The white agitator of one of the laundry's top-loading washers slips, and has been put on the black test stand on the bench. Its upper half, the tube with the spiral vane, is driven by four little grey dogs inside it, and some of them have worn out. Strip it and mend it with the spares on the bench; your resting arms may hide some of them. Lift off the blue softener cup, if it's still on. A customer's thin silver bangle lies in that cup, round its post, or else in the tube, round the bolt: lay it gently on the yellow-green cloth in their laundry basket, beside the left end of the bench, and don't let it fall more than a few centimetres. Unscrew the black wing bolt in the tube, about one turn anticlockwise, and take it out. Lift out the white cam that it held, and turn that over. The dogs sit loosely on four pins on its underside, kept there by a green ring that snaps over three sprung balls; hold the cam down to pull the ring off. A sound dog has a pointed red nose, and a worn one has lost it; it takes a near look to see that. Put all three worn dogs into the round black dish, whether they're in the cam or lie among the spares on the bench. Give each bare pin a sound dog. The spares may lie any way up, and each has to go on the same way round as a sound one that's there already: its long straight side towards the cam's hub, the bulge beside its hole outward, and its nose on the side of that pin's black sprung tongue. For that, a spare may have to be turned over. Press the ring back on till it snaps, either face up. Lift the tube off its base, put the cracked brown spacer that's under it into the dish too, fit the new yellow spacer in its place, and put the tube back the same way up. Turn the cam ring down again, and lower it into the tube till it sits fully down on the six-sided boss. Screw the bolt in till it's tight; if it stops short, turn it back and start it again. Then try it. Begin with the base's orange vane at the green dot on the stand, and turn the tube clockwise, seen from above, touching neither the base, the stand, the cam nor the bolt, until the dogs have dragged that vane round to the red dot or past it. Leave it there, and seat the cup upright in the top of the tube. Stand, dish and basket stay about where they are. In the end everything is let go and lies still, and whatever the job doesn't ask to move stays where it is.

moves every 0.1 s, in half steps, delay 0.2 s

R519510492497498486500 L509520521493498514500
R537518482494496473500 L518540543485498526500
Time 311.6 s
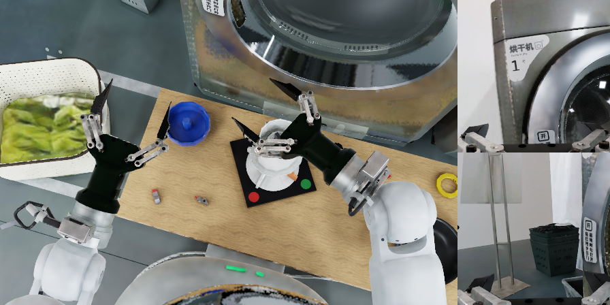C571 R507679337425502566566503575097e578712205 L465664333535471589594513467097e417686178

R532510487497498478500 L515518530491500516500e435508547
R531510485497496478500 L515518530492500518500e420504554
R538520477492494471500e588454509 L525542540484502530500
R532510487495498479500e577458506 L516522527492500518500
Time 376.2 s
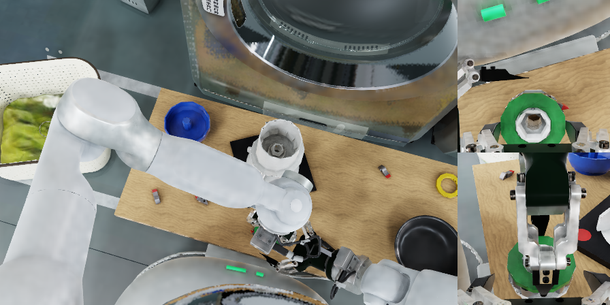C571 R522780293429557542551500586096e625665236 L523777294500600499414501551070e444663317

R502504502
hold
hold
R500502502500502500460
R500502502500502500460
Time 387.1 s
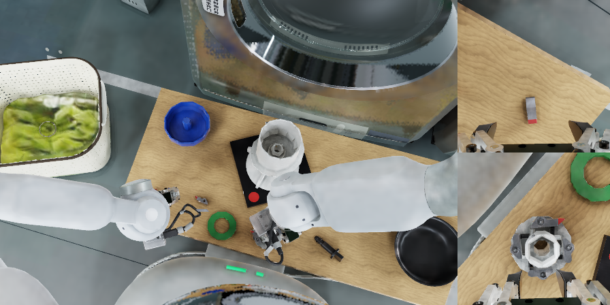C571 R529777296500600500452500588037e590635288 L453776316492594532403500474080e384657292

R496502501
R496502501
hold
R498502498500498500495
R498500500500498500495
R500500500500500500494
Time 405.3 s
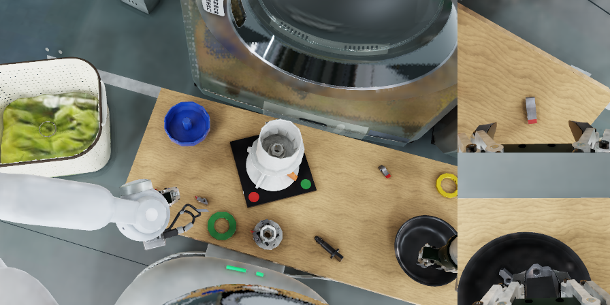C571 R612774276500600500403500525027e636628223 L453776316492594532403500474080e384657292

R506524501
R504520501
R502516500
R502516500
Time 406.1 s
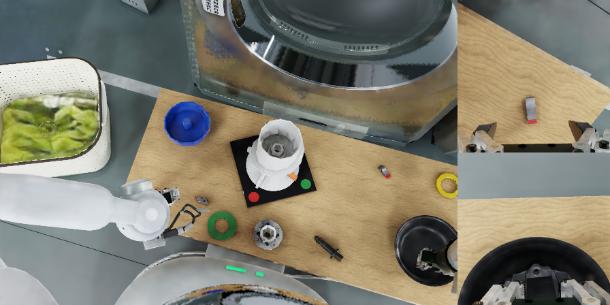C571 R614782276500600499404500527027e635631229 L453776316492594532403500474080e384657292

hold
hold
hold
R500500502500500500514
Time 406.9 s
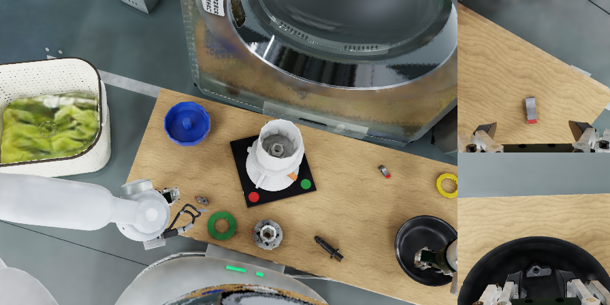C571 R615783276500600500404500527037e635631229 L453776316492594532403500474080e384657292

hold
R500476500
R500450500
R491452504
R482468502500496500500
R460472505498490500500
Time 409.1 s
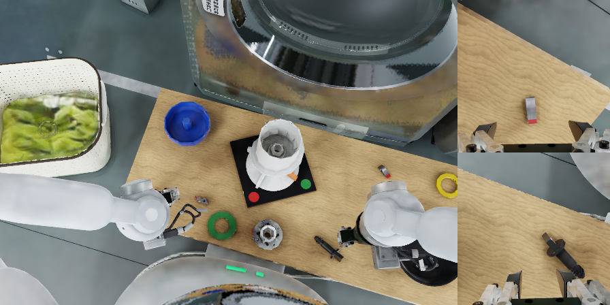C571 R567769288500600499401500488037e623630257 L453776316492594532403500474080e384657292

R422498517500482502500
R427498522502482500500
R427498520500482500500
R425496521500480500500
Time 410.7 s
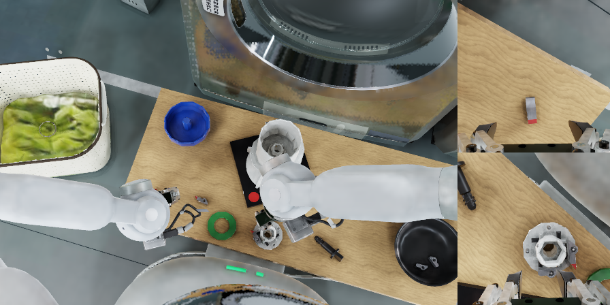C571 R524768300500600499411500454037e595638285 L453776316492594532403500474080e384657292

R485500505500496500500
R485500505500496500500
R490500502
R494498499
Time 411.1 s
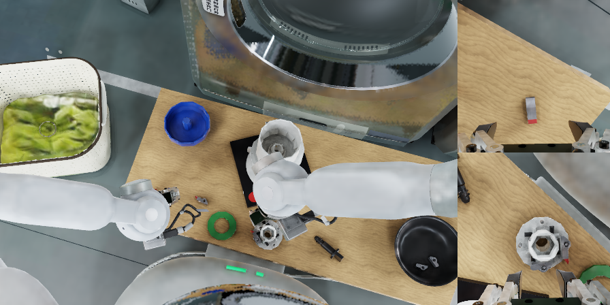C571 R521768300500600499412500452037e593638286 L453776316492594532403500474080e384657292

R498500498
hold
R500516498
R500528498
R502532498
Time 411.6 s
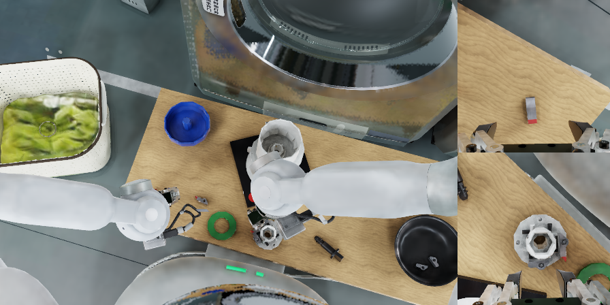C571 R520769301500600500413499452037e592639286 L453776316492594532403500474080e384657292

R500518500
R500514500
R500516500
R500518500
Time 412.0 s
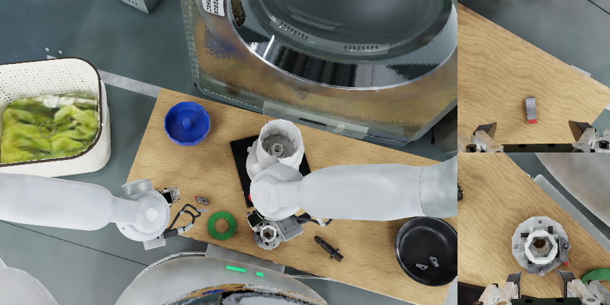C571 R520773300500600499413499451037e591642286 L453776316492594532403500474080e384657292

R500510500
R500510500
R500514500e501518496
R500516500e501522496
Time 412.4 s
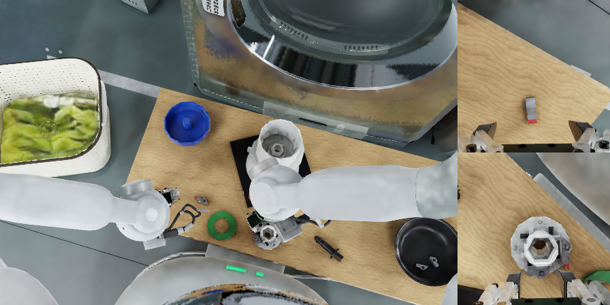C571 R520776300500600499413499451037e590644286 L453776316492594532403500474080e384657292

R500510502
R505504505
R505500503
hold
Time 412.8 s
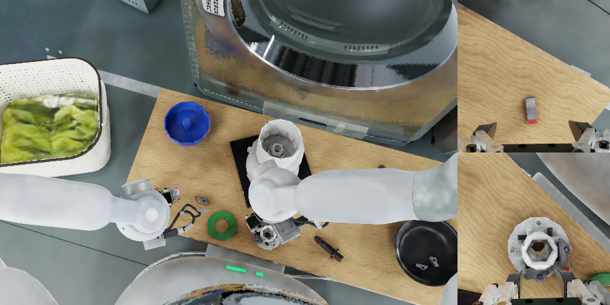C571 R520778300500600499413499451037e590646286 L453776316492594532403500474080e384657292

hold
R502500502500502500495
R502500502502502500495
R500500502502500500494
R500500498500500500494
R499500496500500500494
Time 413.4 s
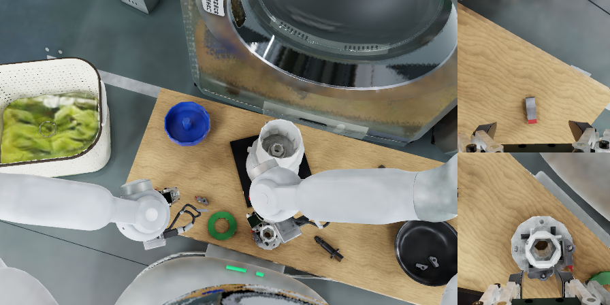C571 R521778301500600500412500452033e590646286 L453776316492594532403500474080e384657292

R499500496500500500494
R500500498500500500494
R500500500500500500494
R500500500500500500495
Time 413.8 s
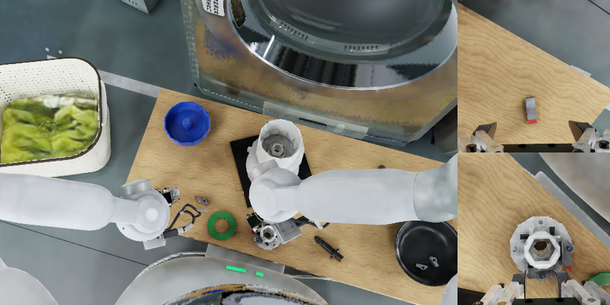C571 R520778300500600500412500452028e590646286 L453776316492594532403500474080e384657292

R500500500500500500495
R500500500500500500507
hold
hold
hold
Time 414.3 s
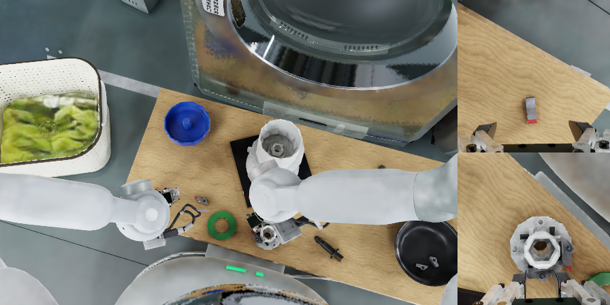C571 R520778300500600500412500452027e590646286 L453776316492594532403500474080e384657292

R500482500
R500462500
R511448502
R524446499
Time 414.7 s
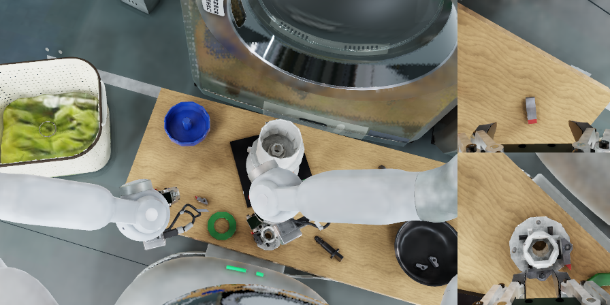C571 R520776300500600500412500452027e591645285 L453776316492594532403500474080e384657292

R550462493
R565476490
R561488487
R561494487e531464481
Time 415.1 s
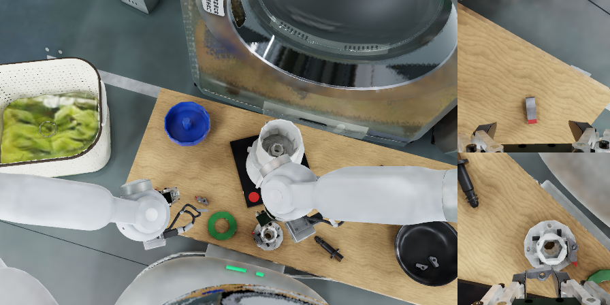C571 R527767299500600500413500452027e597637283 L453776316492594532403500474080e384657292

R566500485e530460479
R579504485
R552504486
R553502488
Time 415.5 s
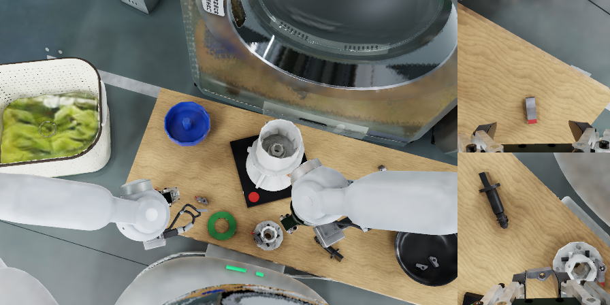C571 R539766297499600500413500451027e605631278 L453776316492594532403500474080e384657292

R561500489e523468476
R578502483e527462472
R553502488
R552502486
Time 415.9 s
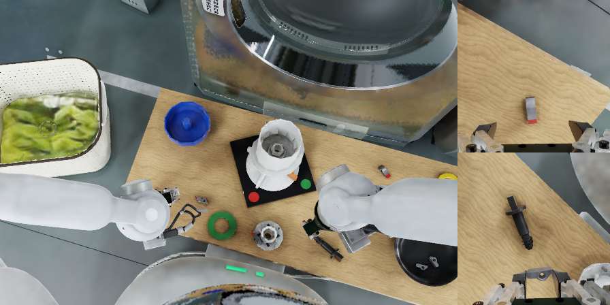C571 R551767295499600500413499451027e611627272 L453776316492594532403500474080e384657292

R561502489
R579502485e522468471
R552502486e504470491
R553502490
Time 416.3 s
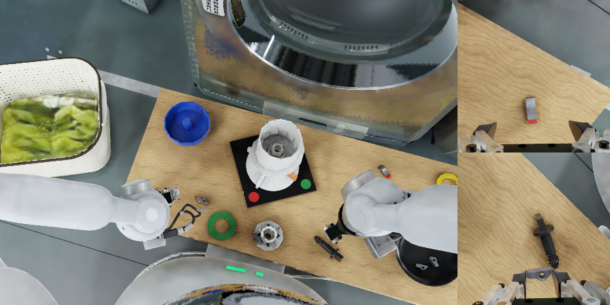C571 R562767292499600500413499451027e616623267 L453776316492594532403500474080e384657292

R563504486
R579502485
R555502490e509480484
R554502492e504478489
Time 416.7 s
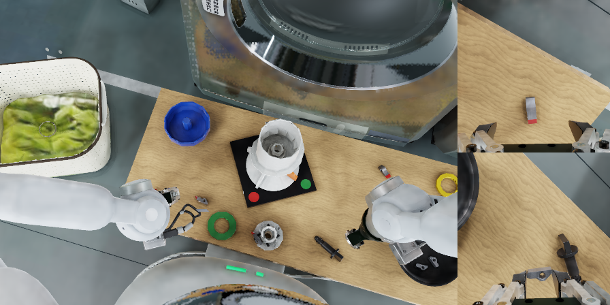C571 R573768290499600500413499451027e619618262 L453776316492594532403500474080e384657292

R563502490
R579502487
R553502490
R554502492
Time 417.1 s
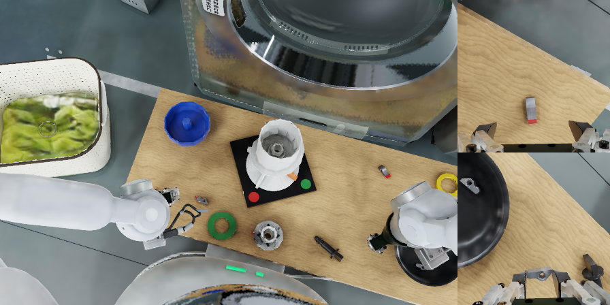C571 R585768288499600500413499451027e621615258 L453776316492594532403500474080e384657292

R564502492e508486482
R581504488e509484477
R556502492
R550516493
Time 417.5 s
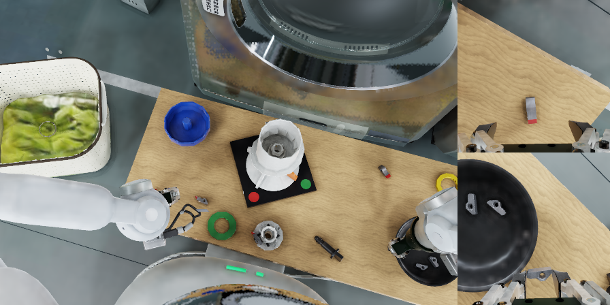C571 R596769285499600500413499451027e624613253 L453776316492594532403500474080e384657292

R550526495
R553526488
R531528493
R516532499
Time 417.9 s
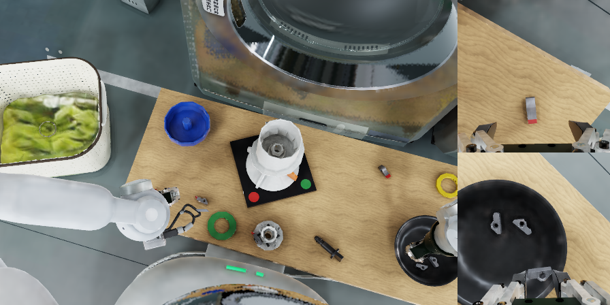C571 R606772284499600500413499451027e625614251 L453776316492594532403500474080e384657292

R508530500
R506522507
R503516505
R503514505
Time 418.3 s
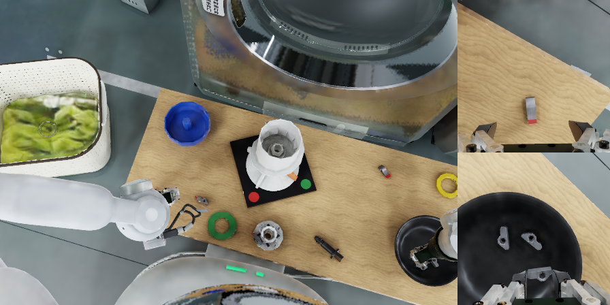C571 R609778282500600500412500452027e625618252 L453776316492594532403500474080e384657292

R503514505
R503514503
R503514503
R501510504
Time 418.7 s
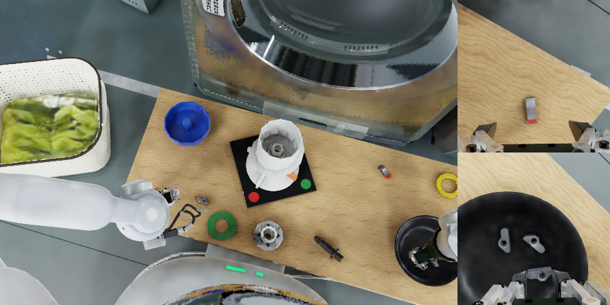C571 R610782283500600500412500452027e625621253 L453776316492594532403500474080e384657292

R501504506
R499500506
R499498504
R499498504
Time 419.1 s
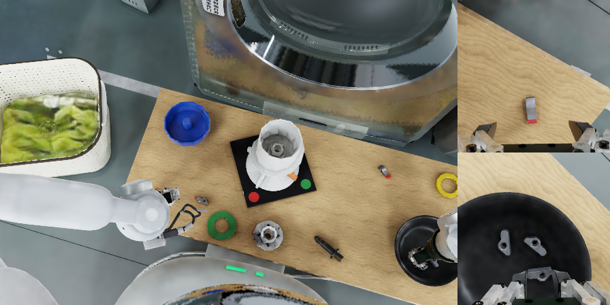C571 R610783282500600500412500452027e625622254 L453776316492594532403500474080e384657292

R499500504
hold
hold
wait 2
R500500500500500500514 L502516500500494500460
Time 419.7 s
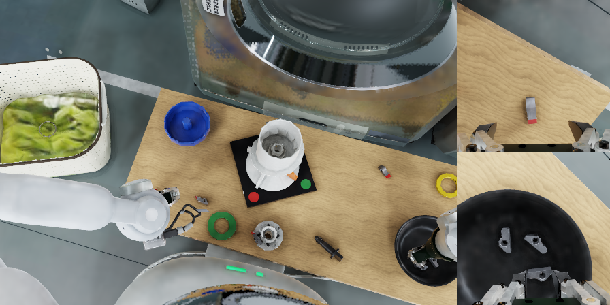C571 R610783283500600500412500452027e625622254 L453776316492594532403500474080e384657292

R500500500500500500511 L502528500500488500460
R500500500500500500507 L502532498498488500460
L500524500500492500475
L502518502500496500486e501524487
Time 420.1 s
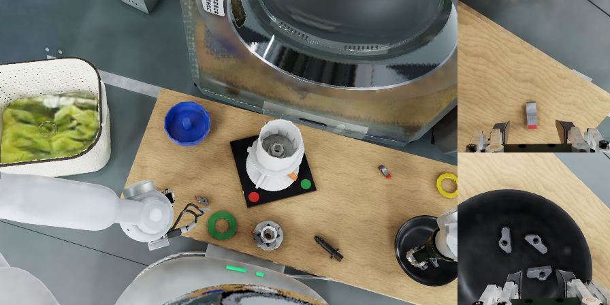C571 R610783283500600500412500452037e625622254 L453779316490594532405500469045e385659292

L502516500500498500495e499522486
L502516500
L502516500
L502516502
